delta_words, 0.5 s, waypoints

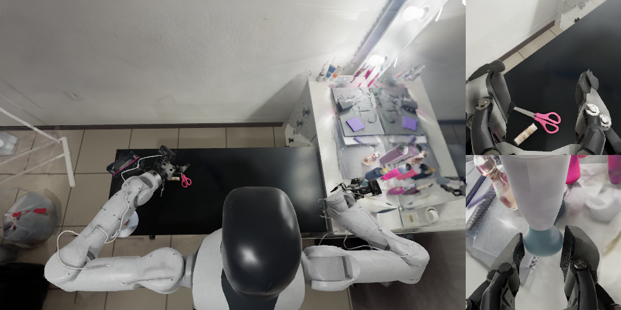R 656 1157 294, 77 34 54, 43 35 -83, 41. L -236 1027 369, 56 47 69, 78 0 -63, 70. Camera 1259, 0 93 36, 100 0 0

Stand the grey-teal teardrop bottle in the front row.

R right 54 down 7 near 29 tipnear 9 ccw 5 tipright 8 close 41 L right 0 tipaway 0 open 1
